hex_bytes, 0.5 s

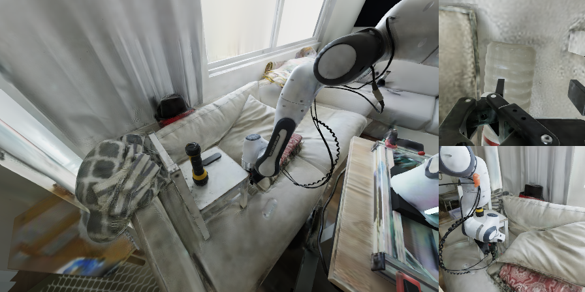R 121 760 428, -3 98 -18, -79 -13 -60, 73. Camera 827, -4 69 72, 100 6 0

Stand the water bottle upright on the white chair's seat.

8007F280380080080028F
